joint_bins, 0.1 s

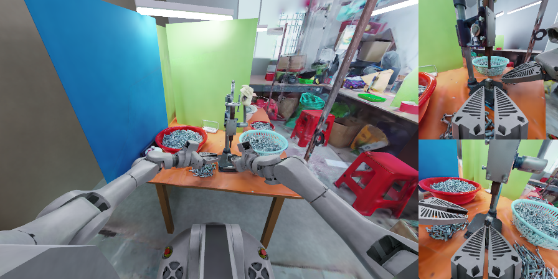R joints -70 -30 -27 -111 35 -51 -18, 427 -105 89, 83 22 -51, 34 -93 15, 6. L joints 51 24 34 -58 -25 2 -44, 445 -10 88, 50 -81 -30, -85 -53 0, 25. Base. Camera -241 23 594, 87 1 -50, 1 -100 0

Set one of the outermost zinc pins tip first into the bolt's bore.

120 133 125 133 119 150 122 2 128 128 128 128 128 128 128 56 128 128 128
